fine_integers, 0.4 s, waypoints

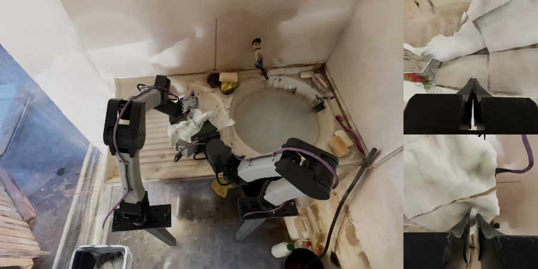R 285 -29 160, 93 35 -13, 17 -10 98, 9. L 383 48 38, 2 -70 -71, -100 -4 1, 0. Camera -184 13 894, 50 -3 -86, -8 -100 -2
28462,-2865,16046,12402,15214,14927,906,38267,4793,3811,18000,-17293,7273,0

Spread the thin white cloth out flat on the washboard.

28450,-2797,16039,12386,15248,14954,0,39535,5661,3070,18994,-16047,8072,0
